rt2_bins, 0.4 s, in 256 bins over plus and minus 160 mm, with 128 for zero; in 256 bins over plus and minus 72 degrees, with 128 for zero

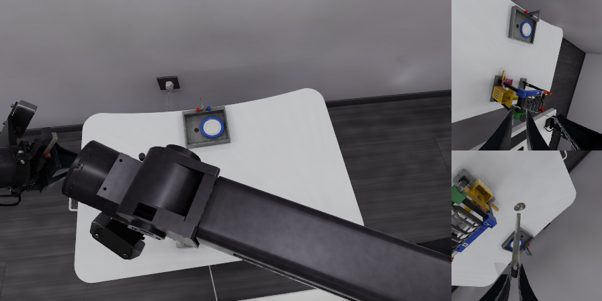R 278 85 279, 40 16 -90, 60 69 39, 8. L 328 212 280, 25 -65 -72, 17 -70 70, 13. Camera 135 -7 743, 37 -5 -93, -13 -99 0

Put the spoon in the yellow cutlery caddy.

0 118 143 111 96 126 170 255 129 128 129 128 128 128 218
